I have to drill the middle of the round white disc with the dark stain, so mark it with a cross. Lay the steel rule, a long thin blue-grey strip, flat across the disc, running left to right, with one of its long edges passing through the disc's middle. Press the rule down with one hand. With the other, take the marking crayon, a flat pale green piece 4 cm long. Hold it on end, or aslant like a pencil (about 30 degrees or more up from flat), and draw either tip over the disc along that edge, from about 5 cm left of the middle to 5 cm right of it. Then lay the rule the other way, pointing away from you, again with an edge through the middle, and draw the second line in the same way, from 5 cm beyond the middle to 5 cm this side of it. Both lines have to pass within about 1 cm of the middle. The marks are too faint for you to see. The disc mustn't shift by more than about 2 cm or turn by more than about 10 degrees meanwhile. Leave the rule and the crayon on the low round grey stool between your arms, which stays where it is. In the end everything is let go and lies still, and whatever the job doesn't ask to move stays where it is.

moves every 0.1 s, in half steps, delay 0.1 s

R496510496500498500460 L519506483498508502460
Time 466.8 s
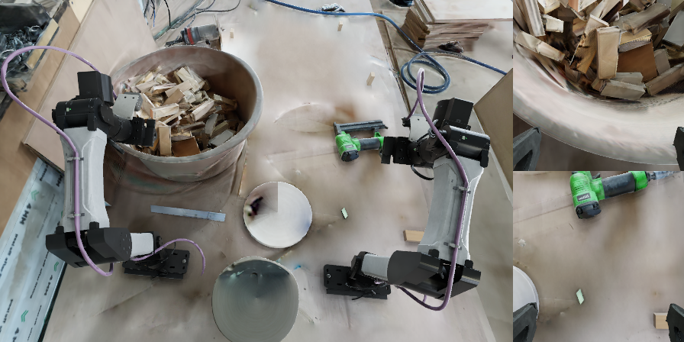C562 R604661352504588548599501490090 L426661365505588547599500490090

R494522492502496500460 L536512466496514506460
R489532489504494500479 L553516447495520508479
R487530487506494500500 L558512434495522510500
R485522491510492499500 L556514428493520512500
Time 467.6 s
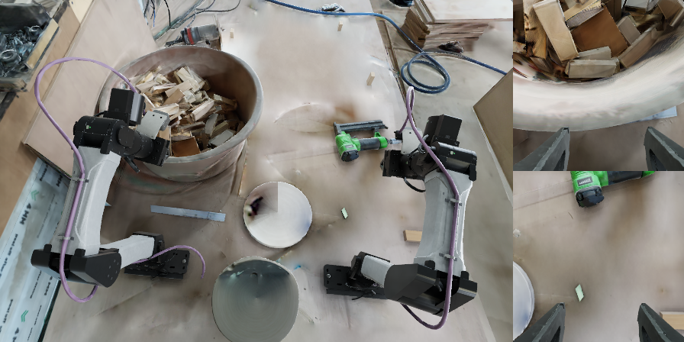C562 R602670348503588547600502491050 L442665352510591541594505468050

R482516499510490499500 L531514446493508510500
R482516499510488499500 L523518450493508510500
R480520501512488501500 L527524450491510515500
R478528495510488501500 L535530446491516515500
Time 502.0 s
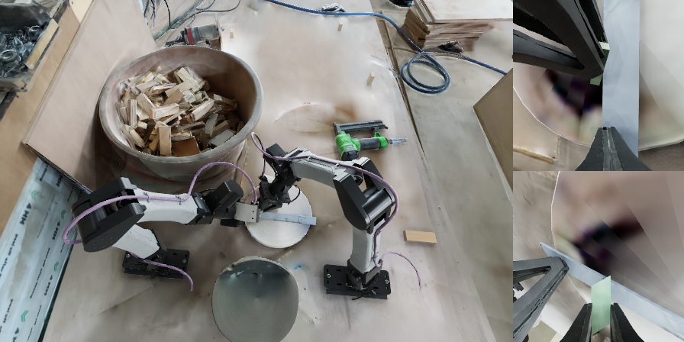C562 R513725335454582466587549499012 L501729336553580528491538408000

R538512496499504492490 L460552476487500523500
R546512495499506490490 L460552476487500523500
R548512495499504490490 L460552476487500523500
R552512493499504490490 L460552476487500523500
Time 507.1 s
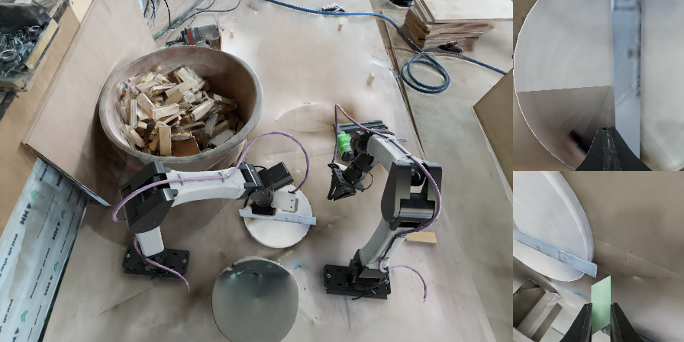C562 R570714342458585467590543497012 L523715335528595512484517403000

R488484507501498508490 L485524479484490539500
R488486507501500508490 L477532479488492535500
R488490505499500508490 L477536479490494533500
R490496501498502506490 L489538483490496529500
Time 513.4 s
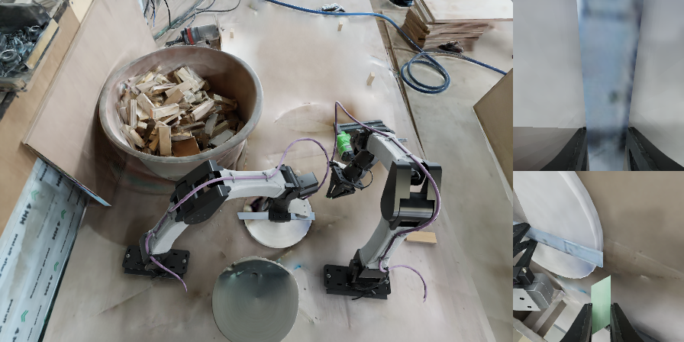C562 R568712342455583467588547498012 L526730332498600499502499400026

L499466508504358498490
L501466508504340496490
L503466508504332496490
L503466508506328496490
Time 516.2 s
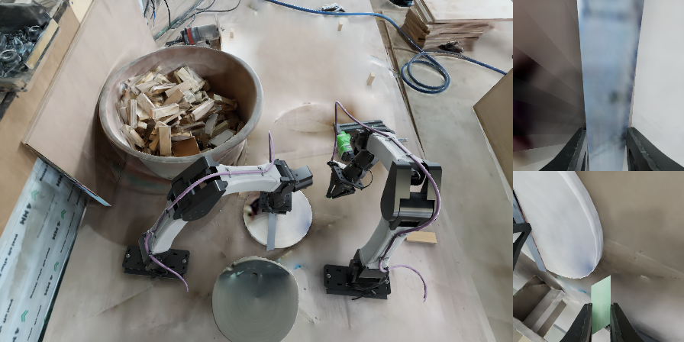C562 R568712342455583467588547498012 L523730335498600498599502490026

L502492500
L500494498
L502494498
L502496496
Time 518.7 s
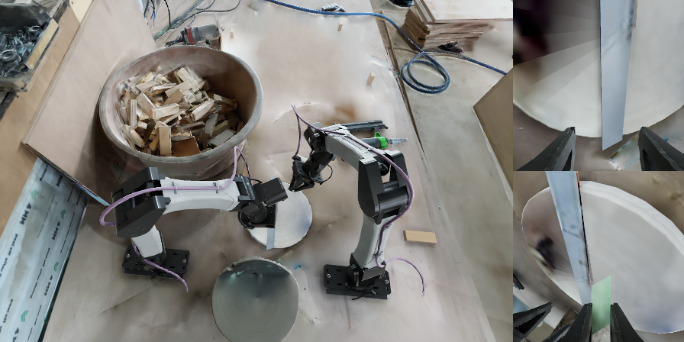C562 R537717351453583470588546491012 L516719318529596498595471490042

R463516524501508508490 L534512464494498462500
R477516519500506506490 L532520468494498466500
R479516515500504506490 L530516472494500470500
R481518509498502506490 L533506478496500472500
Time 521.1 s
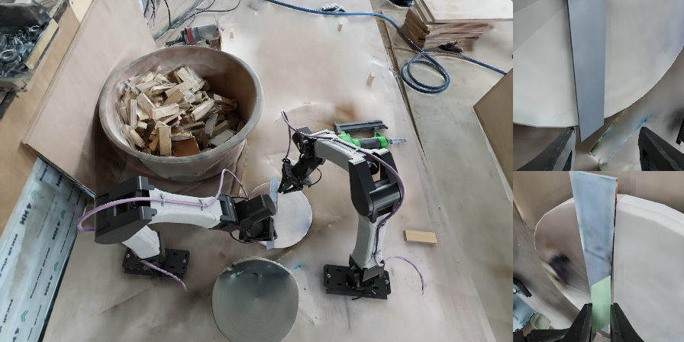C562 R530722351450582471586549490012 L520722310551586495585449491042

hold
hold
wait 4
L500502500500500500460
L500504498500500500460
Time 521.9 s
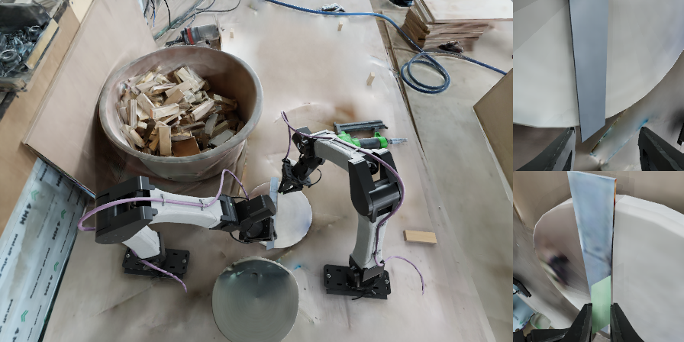C562 R530722351450581471586549490012 L520722310551586495585449491031

L504512496500500500480
L506518494
R502502498 L510524493
R502506496502498500490 L512524495
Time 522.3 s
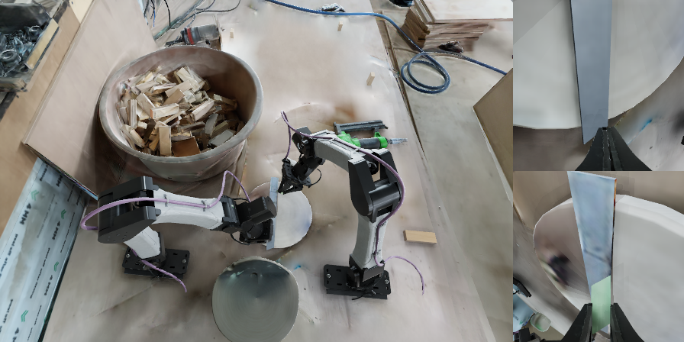C562 R530722351450581471586549490012 L520724309550587494586450491000

R502510494 L514522497
R503514490 L514520497
R505518486500496500490 L504522500502496500500
R505516486 L494524502502496504500
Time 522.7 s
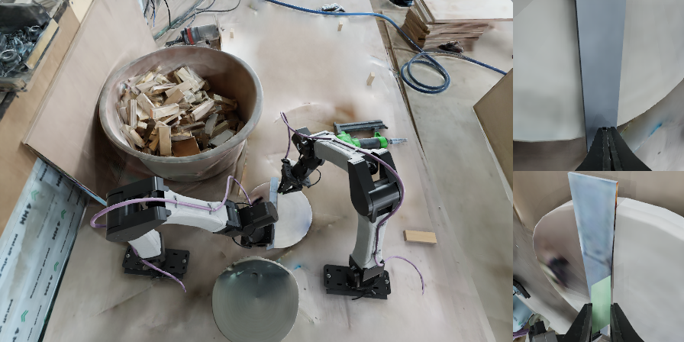C562 R530723351450582471586550490012 L521729307549587493586450491000

R503514488 L488524507502496506500
R503510490 L484524505502496506500
R503510490 L478528505503496510500
R503508492 L472532504501496512500
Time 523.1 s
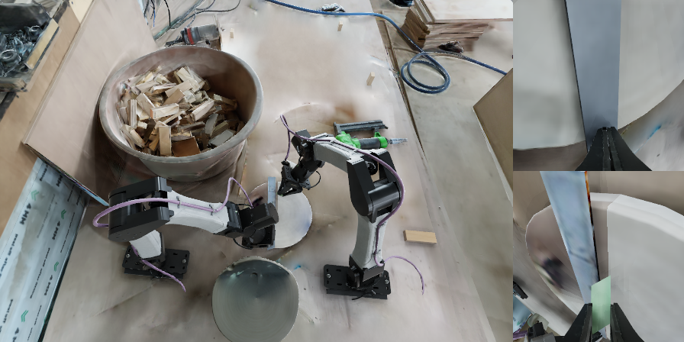C562 R530724350450582471586550491012 L522729307551586493586449491000

R503508490 L466536504501496516500
R505508490 L462540502501496518500
R505508490 L458544503501496520500
R505508490 L456546503501496522500
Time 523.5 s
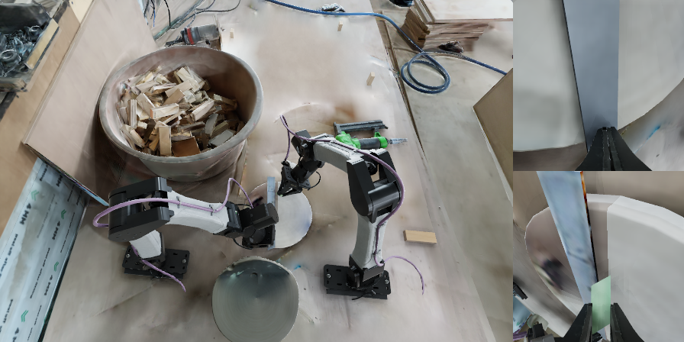C562 R529725350450581471586550491012 L522729307551586493585449491000

R505508490 L456546503501496522500
R505508490 L456546503501496522500
R505508490 L456546503501496522500
R507508490 L456546503501496522500
R507508492 L456546503501496522500
R509508491 L456546503501496522500
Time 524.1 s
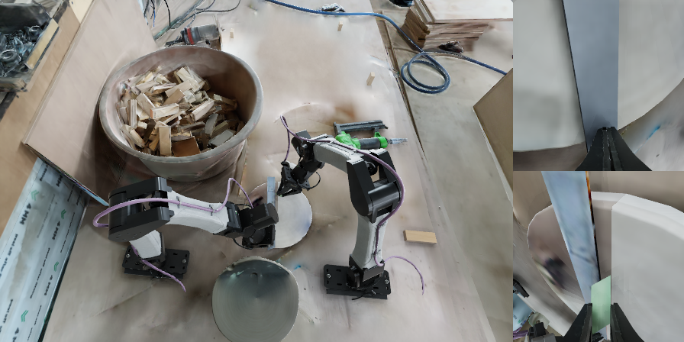C562 R529725350448580471585552491012 L522729307551586493585449491000

R510508493500498494490 L456546503501496522500
R510508493498498494490 L456546503501496522500
R510508493498498494490 L460544503501496522500
R510508493498498494490 L464544502501498522500
R510508493498498494490 L470542502501498522500
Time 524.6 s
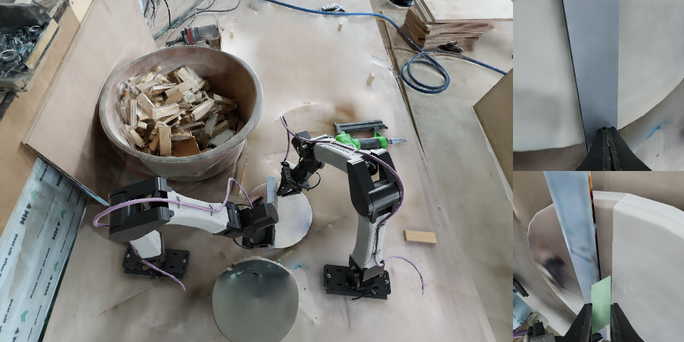C562 R529725349448580471585552492012 L522729307551586493585449491000

R508508494498498494490 L476540500501500522500
R508506494498500494490 L478540499501500522500
R508506494498500494490 L476540500501502522500
R508506494498500494490 L472540498501502522500
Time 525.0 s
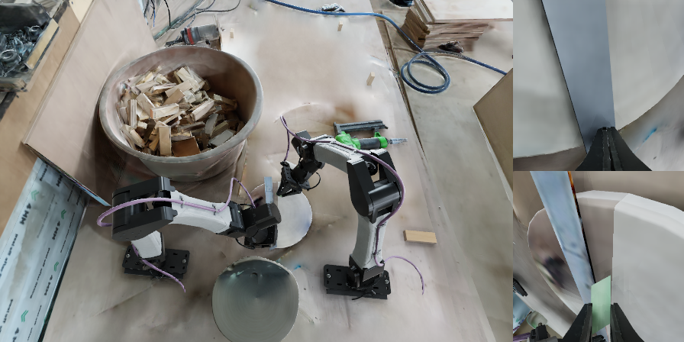C562 R529725349448580471585552493012 L524729307551586493585449491000

R508506494498500494490 L470538498501502520500
R508506494498500494490 L468538498501502520500
R508506494 L468538498501502520500
R508506494498500494490 L468538498501502520500
R508506494498500494490 L468538498501502520500
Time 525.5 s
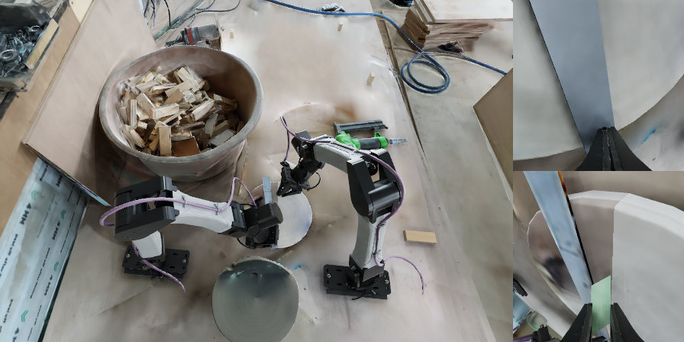C562 R529725349448580471585552493012 L524729307550586493586449490000

R508506494498500494490 L468538498501502518500
R508506494 L468538498501502518500
R508506494 L468538498501502518500
R508506494498500494490 L468538498501502518500
R509506491 L458540499501500518500
R513504489498500494490 L450542499501500518500
R515504489498500494490 L438544500501498518500
R517504487498500494490 L432546500499498520500
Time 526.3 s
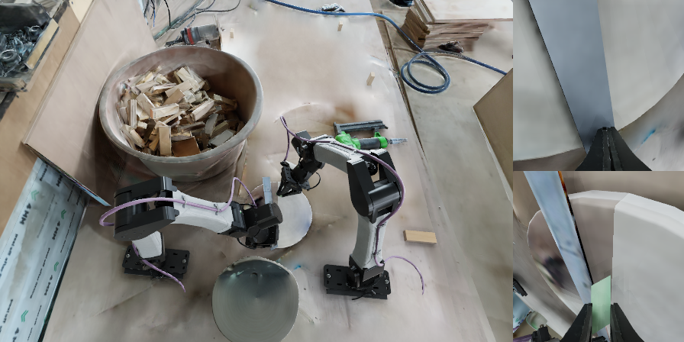C562 R529725349448580471585552493012 L524729307551586493585448490000

R515504489496500494490 L432546500499498522500
R515502489496500494490 L426546497498498526500
R515502489496502494490 L420548497498498528500
R515502489496502494490 L416550497498496530500
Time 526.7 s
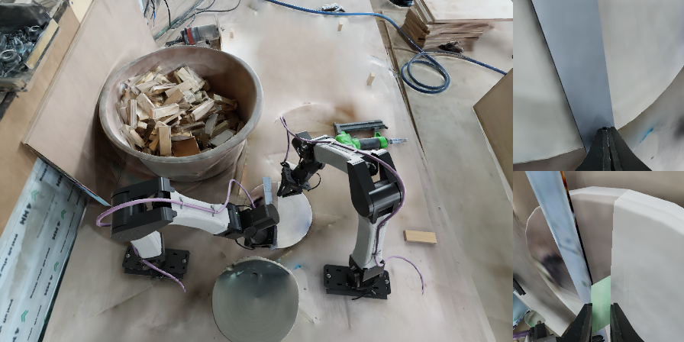C562 R529725349448581471585552494012 L524729307554584494583445490000

R515502489496502494490 L416550497498496530500
R515502491496502494490 L416552499498496530500
R515502491496502494490 L416552499498496530500
R515502491496502494490 L418552501496496532500
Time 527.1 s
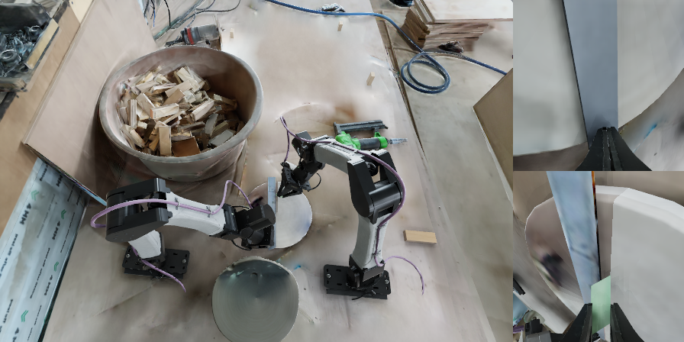C562 R529725349448581471585552494012 L522729307555583494582444490000

R515502491496502494490 L422552501496496532500
R515502491496502494490 L424552501496496532500
R515502491496502494490 L424552501498496532500
R515502491496502494490 L424552501498496532500
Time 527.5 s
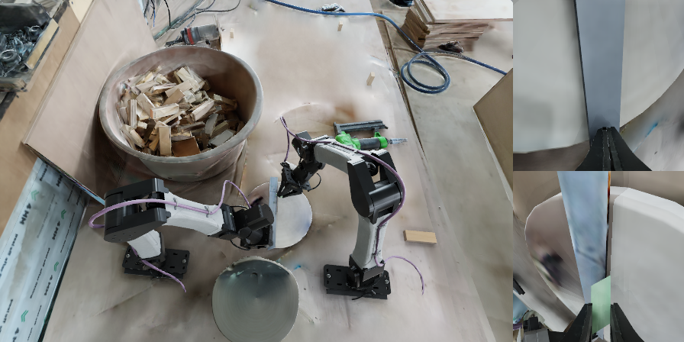C562 R529725349448581471585552494012 L521729307556583494582444490000

R515502491496502494490 L424552501498496534500
R515502491496502494490 L426552501498496534500
R515502491496504494490 L426552501498496534500
R515502491496504494490 L426552501498496534500
R515502489496502494490 L426552501498496534500
R513502487496502494490 L426552501498496534500
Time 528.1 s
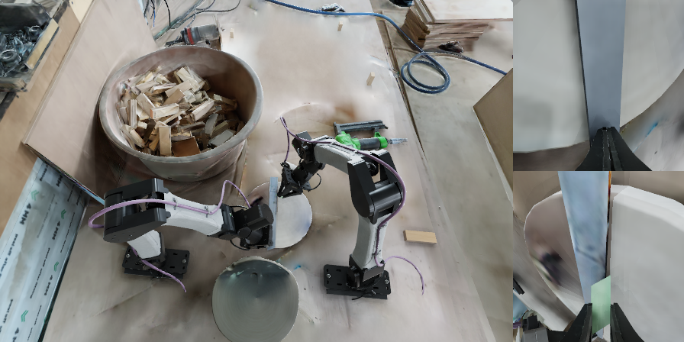C562 R529725348448581471585552495012 L521729307556583494582444490000

R513502481496500494490 L426552501498496534500
R512504475496500494490 L426552501498496534500
R508504469496498494490 L426552501498496534500
R506504466496496494490 L426552501498496534500
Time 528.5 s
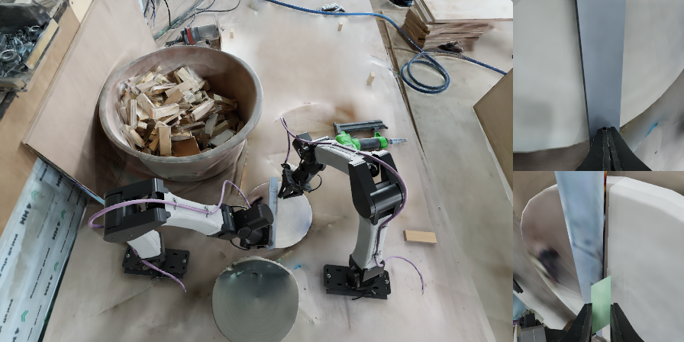C562 R530725347449581470585552495012 L521729307556583494582444490000

R504504462496494494490 L426552501498496534500
R501504456496494496490 L426552501498496534500
R499504454496492496490 L426552501498496534500
R499506454498492498490 L426552501498496534500
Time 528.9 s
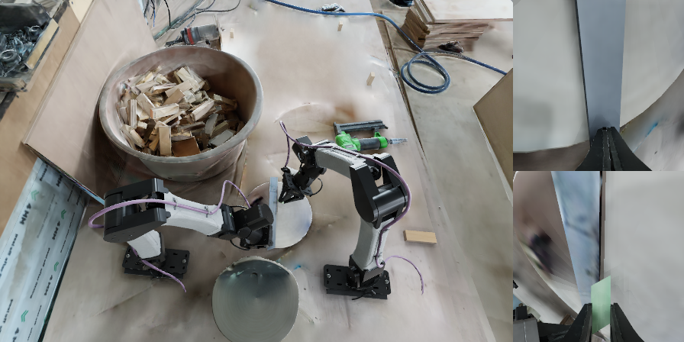C562 R530725342450581469586551496012 L521729307556583494582444490000

R497504456498492498490 L426552501498496534500
R499506456498492498490 L426552501498496534500
R497506456500492498490 L426552501498496534500
R497506458500492498490 L426552501498496534500
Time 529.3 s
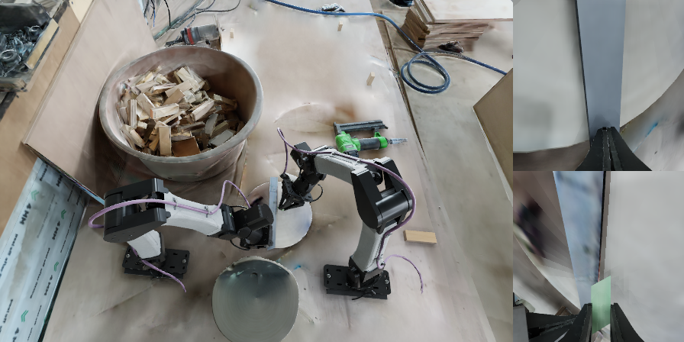C562 R530725336452581466586551499012 L521729307556583494582444490000

R499506458500492498490 L426552501498496534500
R499506460500492498490 L426552501498496534500
R499504460500492498490 L426552501498496534500
R497504458500492498490 L426552501498496534500
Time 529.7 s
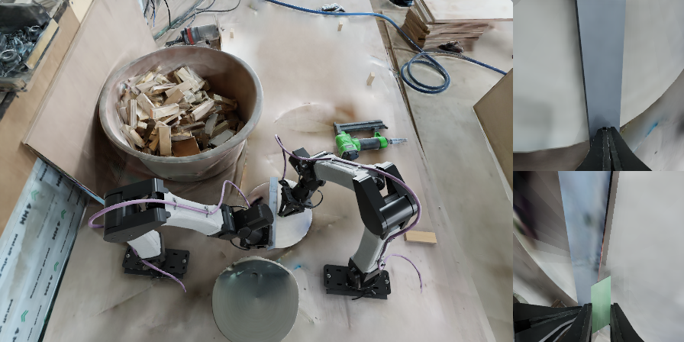C562 R530725330453581464586551503012 L521729307556583494582444490000

R497504458500492498490 L426552501498496534500
R497504460500492498490 L426552501498496534500
R498504462498494498490 L426552501498496534500
R498504468498494498490 L426552501498496534500
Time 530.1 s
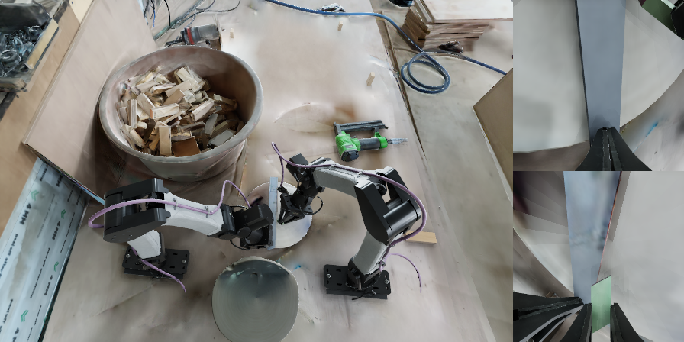C562 R529725324455581462586551508012 L521729307556583494582444490000

R500504472 L426552501498496534500
R499504480 L426552501498496534500
R501504478 L426552501498496534500
R500504476498498498490 L426552501498496534500
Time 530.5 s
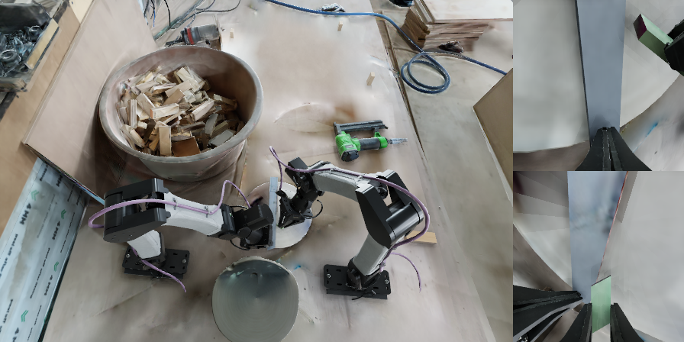C562 R529725321456581461585551510012 L521729307556583494582444490000

R500504474 L426552501498496534500
R498502472498498498490 L426552501498496534500
R499504480 L426552501498496534500
R499502486 L426552501498496534500
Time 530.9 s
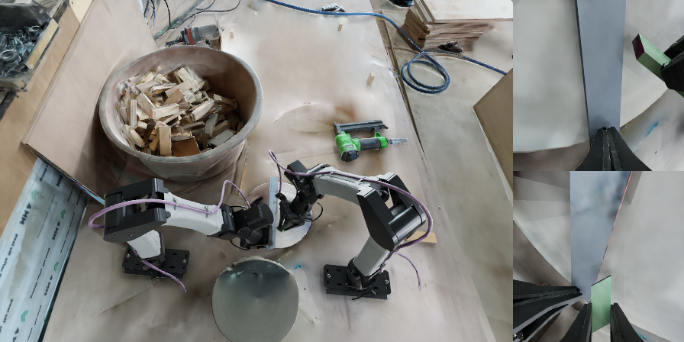C562 R529725318457581461585551512012 L521729307556583494582444490000

R499502492 L426552501498496534500
R500502494 L426552501498496534500
R500502494 L426552501498496534500
R500502494 L426552501498496534500
R500502494 L426552501498496534500
R500502494 L426552501498496534500
R498502500 L426552501498496534500
R497500508498504498490 L426552501498496534500
R491498523498508498490 L426552501498496534500
R486494539498510498490 L426552501498496534500
R488494559498514498490 L426552501498496534500
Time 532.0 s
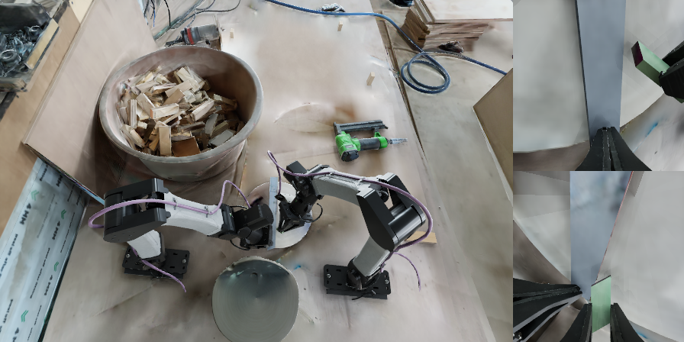C562 R529725318458581459586550512012 L521729307556583494582444490000

R489494577502518502490 L426552501498496534500
R492494597508522503490 L426552501498496534500
R493494613514522505490 L426552501498496534500
R492494621518522505490 L426552501498496534500
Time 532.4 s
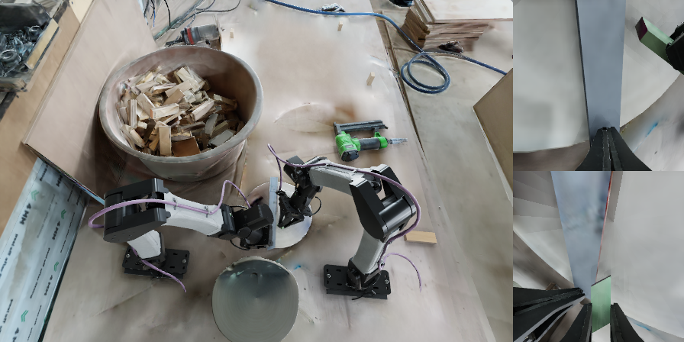C562 R530725323458579455588548502012 L521729307556583494582444490000

R492494621518520505490 L426552501498496534500
R494494621518520505490 L426552501498496534500
R494494621516520505490 L426552501498496534500
R496494619516520505490 L426552501498496534500
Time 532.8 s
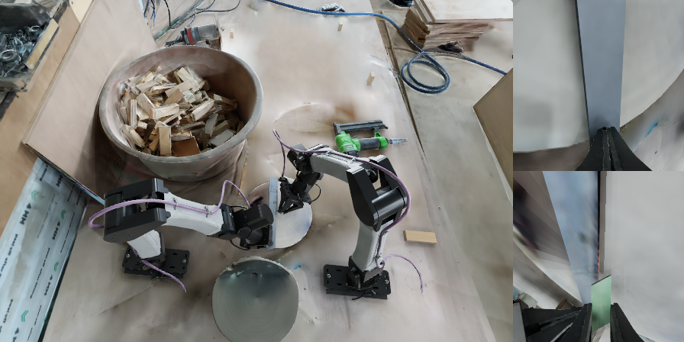C562 R530725335455580460588548495012 L521729307556583494582444490000

R495494617516520505490 L426552501498496534500
R497496608516520505490 L426552501498496534500
R496496602514518503490 L426552501498496534500
R497496586514516503490 L426552501498496534500
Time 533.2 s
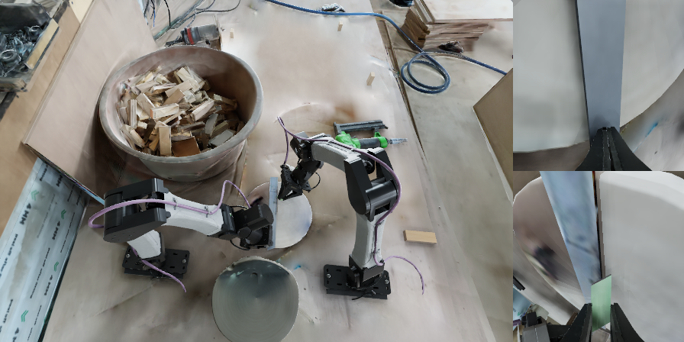C562 R530725347452580465587548489012 L521729307556583494582444490000

R497496576514514503490 L426552501498496534500
R497496550514510505490 L426552501498496534500
R494498536514506505490 L426552501498496534500
R493500520514502505490 L426552501498496534500
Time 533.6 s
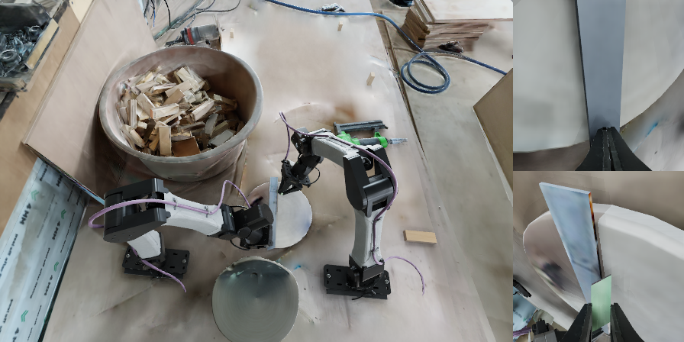C562 R530725351451580466587547487012 L521729307556583494582444490000

R494502506514500505490 L426552501498496534500
R496502494512498505490 L426552501498496534500
R495504484510496503490 L426552501498496534500
R494504472506494502490 L426552501498496534500
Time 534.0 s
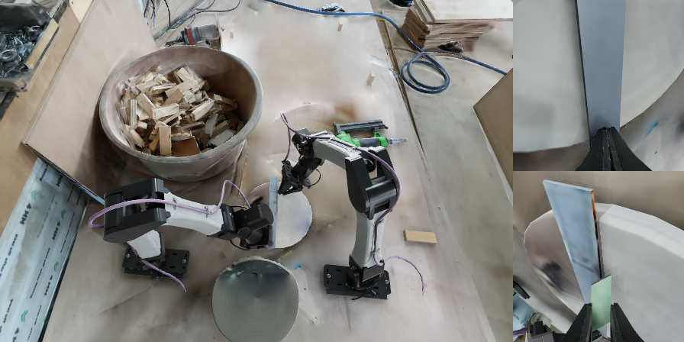C562 R530725351450581469586549489012 L521729307556583494582444490000

R494504462502492502490 L426552501498496534500
R493504456500490500490 L426552501498496534500
R495502456500490500490 L426552501498496534500
R495502454500490500490 L426552501498496534500
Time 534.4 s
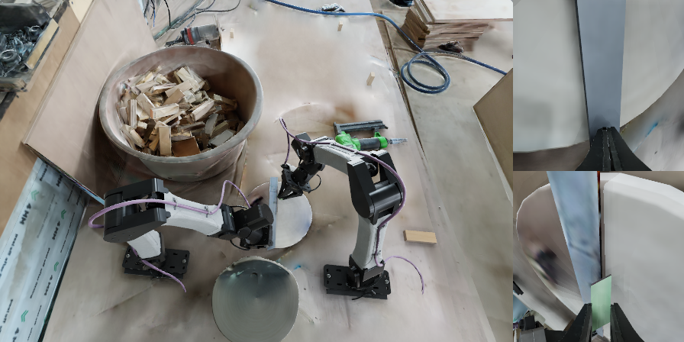C562 R530725346450581469586550493012 L521729307556583494582444490000

R495502454500490500490 L426552501498496534500
R497502456500492500490 L426552501498496534500
R497502456500492500490 L426552501498496534500
R497500456500492500490 L426552501498496534500
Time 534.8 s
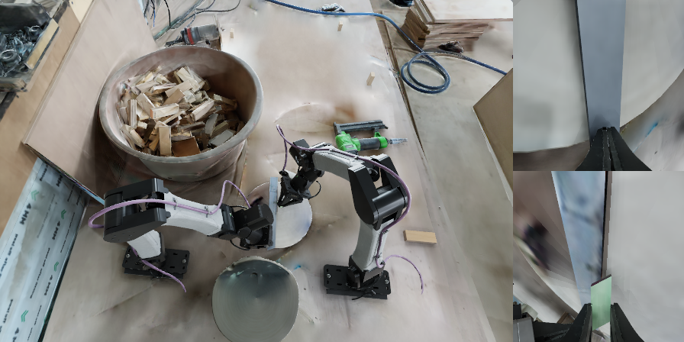C562 R529725340452581467586550497012 L521729307556583494582444490000

R495500456500492500490 L426552501498496534500
R495500458500492500490 L426552501498496534500
R495500458500492500490 L426552501498496534500
R495500458500492500490 L426552501498496534500
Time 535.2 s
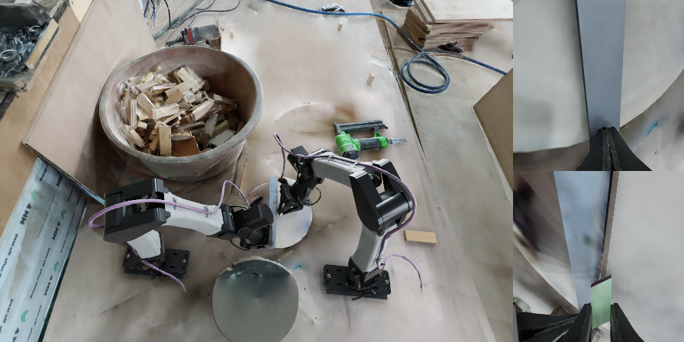C562 R529726333454581465587550502012 L521729307556583494582444490000

R495498458500492500490 L426552501498496534500
R495498458500492500490 L426552501498496534500
R495498458500494502490 L426552501498496534500
R496496472 L426552501498496534500
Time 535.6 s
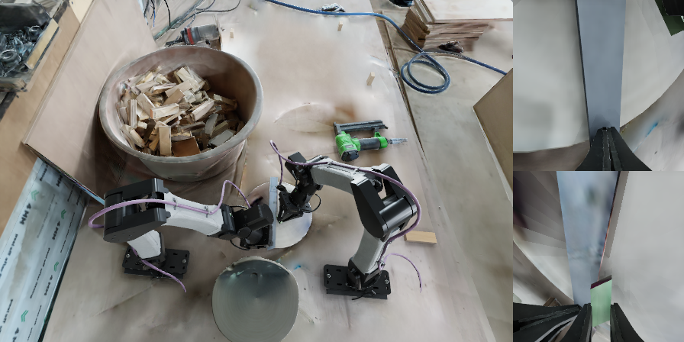C562 R529726326456582462587549506012 L521729307556583494582444490000

R496496476500498502490 L426552501498496534500
R495496480500498502490 L426552501498496534500
R494496476 L426552501498496534500
R495494480 L426552501498496534500
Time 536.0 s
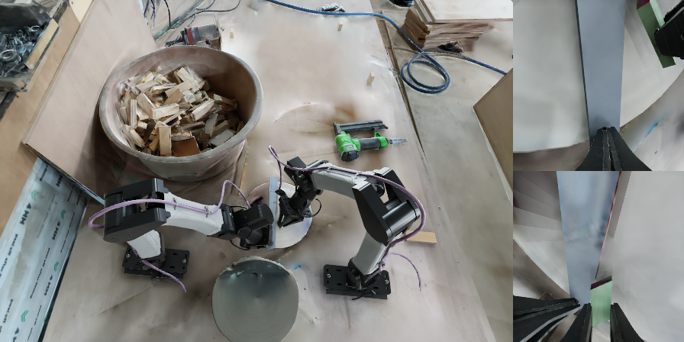C562 R529726322457582461587549509012 L521729307556583494582444490000

R493494482500498502490 L426552501498496534500
R493494484 L426552501498496534500
R493494480 L426552501498496534500
R493494478498498502490 L426552501498496534500
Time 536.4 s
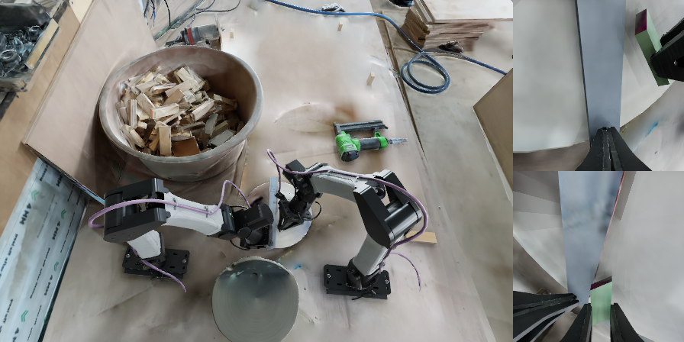C562 R529726320459582460586549511012 L521729307556583494582444490000

R493494484 L426552501498496534500
R493494490 L426552501498496534500
R494494492 L426552501498496534500
R494492492 L426552501498496534500
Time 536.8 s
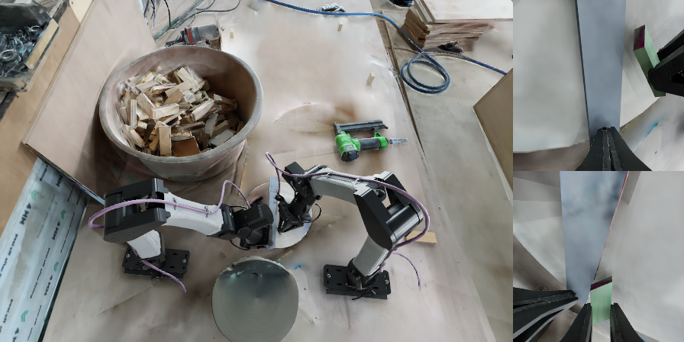C562 R529727318460582460586549513012 L521729307556583494582444490000

R494492492 L426552501498496534500
R494492492 L426552501498496534500
R494492494 L426552501498496534500
R494492494 L426552501498496534500
R494492494 L426552501498496534500
R492470495 L432546500498496530500
R488444497 L440540500498496526500
R501422486502502502490 L448532499499498522500
R509402483508504503490 L456524501499498518500
R513388483514504507490 L466518500499498514500
R507408488510504507490 L466516500499498514500
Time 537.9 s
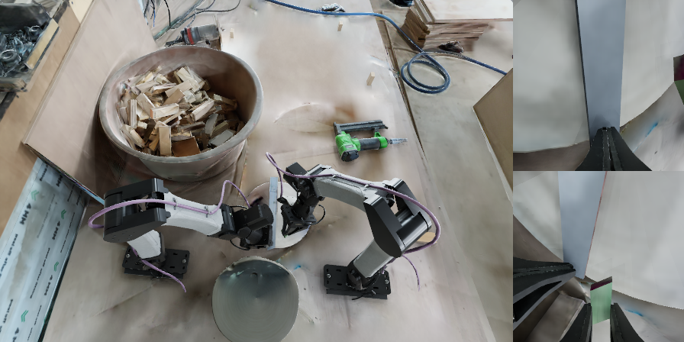C562 R533720314465584459589544514012 L521729307556583494582444490000

R511414481508502503490 L476510500499500510500
R513414479508502503490 L484502499500500506500
R516400475512502503490 L492494499500500502500
R509410483512504507490 L494494500
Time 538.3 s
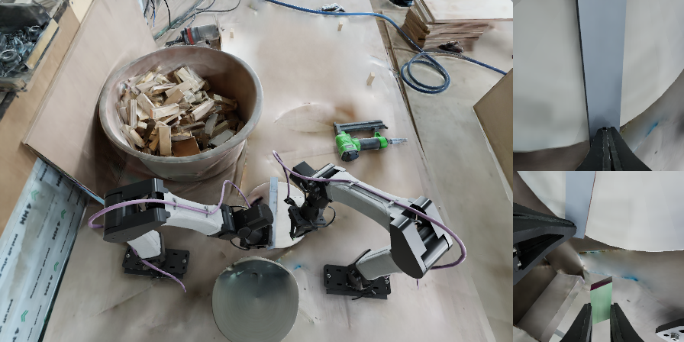C562 R538710309469587462590539516012 L521729307556583494582444490000

R510400461516502503490 L482468529501498512500
R512392437518500497490 L471440556501498522500
R497398422522500495490 L477440578502498526500
R485412423522506495490 L487450585504502526500
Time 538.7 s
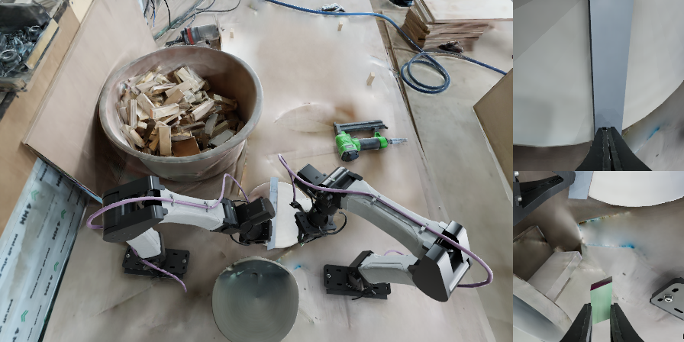C562 R541698301475591468591534525012 L520726312550586496586449492000

R477436425519510491490 L485478577502506530500
R477454453514516495490 L479504549500508530500
R465460458516520499490 L478512539498506532500
R453464455516520503490 L484506535500506532500
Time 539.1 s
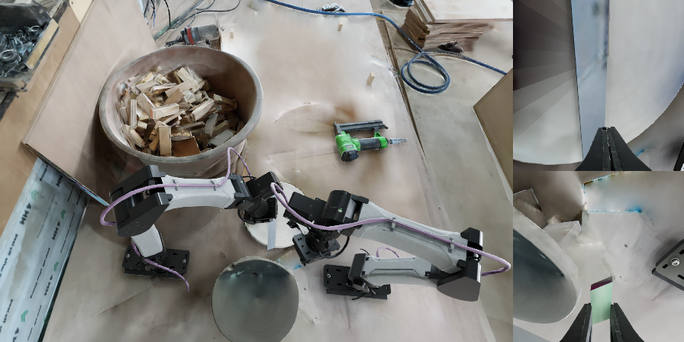C562 R540692287486596476592521533012 L521721325541591497591459493000

R440464436518514503490 L495500548502504532500
R443466454512516507490 L493498543504502526500
R437470456514520507490 L486504533504500530500
R433472450515518509490 L486506525502500534500
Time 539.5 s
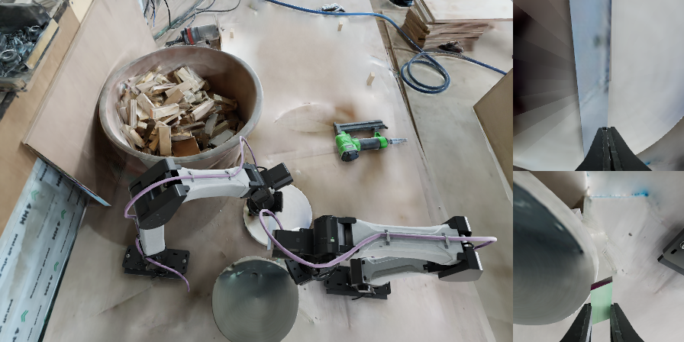C562 R537691277495599485592510537012 L523721330529596496595471491000

R426472437514514507490 L492508525504500536500
R435472448509514509490 L489506521504500530500
R439472458507516512490 L483506513504500528500
R447472461505514512490 L481502511504500526500
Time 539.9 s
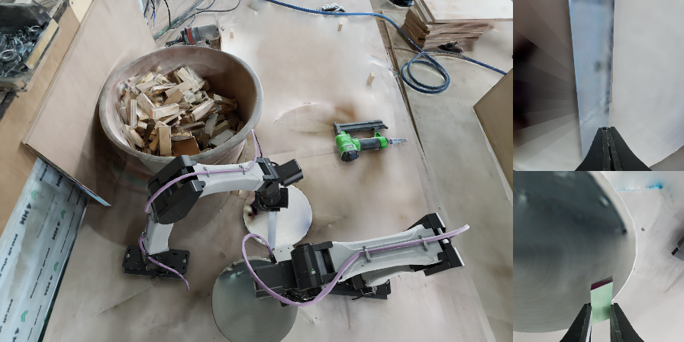C562 R530692269501600495593501538012 L524723334517598497598483492000

R451472459503512512490 L489502511504500524500
R460474462501510510490 L489502509503500522500
R466474468501510510490 L486502507503500520500
R470472474499510510490 L486500507503500518500
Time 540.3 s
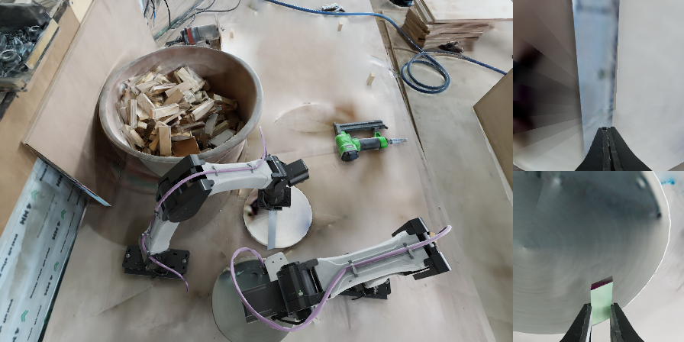C562 R525692263503600501593497537012 L524723335509600498599491492000

R470474476497508510490 L486500507503498516500
R473474478497508508490 L488500507503498514500
R472474476497506508490 L488500507503498514500
R472474474497506508490 L490500507503498514500
